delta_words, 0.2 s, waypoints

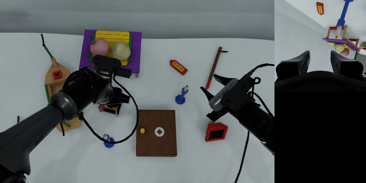R 203 602 251, -47 45 76, -71 31 -63, 42. L -86 677 244, 5 97 23, -97 -1 24, 37. Camera 791, 0 93 36, 100 0 0

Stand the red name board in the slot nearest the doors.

R left 3 down 17 away 40 tipnear 2 ccw 2 tipleft 5 open 1 L right 2 up 7 tipright 1 open 1
